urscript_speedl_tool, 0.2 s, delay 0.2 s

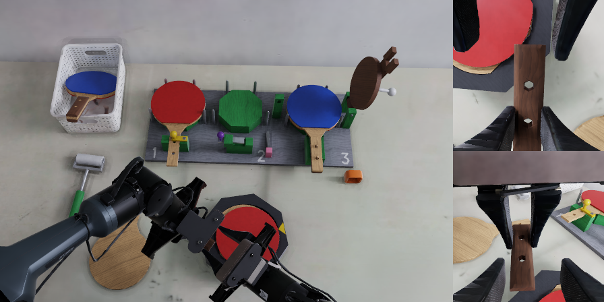R -18 806 229, -70 35 63, 62 -14 77, 45. L -78 829 265, 20 98 4, -58 16 -80, 23. Camera 946, 0 89 46, 100 0 0

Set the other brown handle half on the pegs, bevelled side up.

speedl(in_tool([0.001, -0.004, 0.000, -0.02, 0.01, 0.00]), a=5) # right
rq_move(139) # right
speedl(in_tool([-0.001, 0.002, -0.002, -0.01, 0.01, 0.00]), a=5) # left
rq_move(254) # left
